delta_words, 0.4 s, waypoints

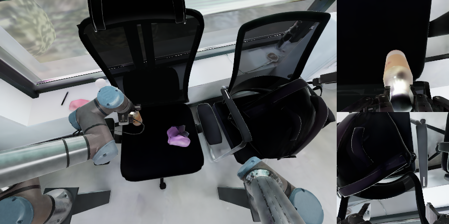R 534 349 301, 1 88 48, -100 2 -2, 88. L -206 664 360, -3 94 34, -100 0 -10, 33. Camera 950, 0 88 47, 100 0 0

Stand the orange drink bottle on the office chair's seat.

L down 6 tipaway 0 close 33
